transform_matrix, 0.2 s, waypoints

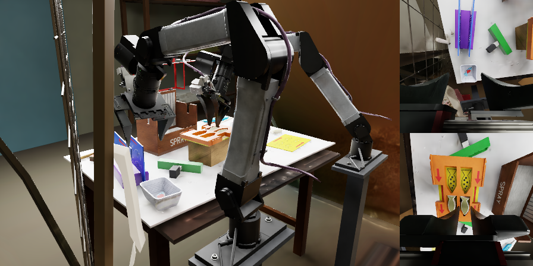R 380 -6 121, -4 51 -86, 99 12 2, 29. L 315 321 163, 49 -11 -87, -22 -97 0, 85. Camera -345 777 427, 68 -67 -31, -71 -71 -1
right matrix: -0.118 0.992 -0.043 0.380 0.853 0.124 0.507 -0.006 0.509 0.024 -0.861 0.121; gripper: 0.029
left matrix: 0.843 -0.224 0.489 0.315 -0.195 -0.975 -0.111 0.321 0.501 -0.002 -0.865 0.163; gripper: 0.085

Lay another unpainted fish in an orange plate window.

right matrix: -0.122 0.992 -0.036 0.380 0.851 0.123 0.511 -0.007 0.511 0.032 -0.859 0.125
left gripper: 0.084
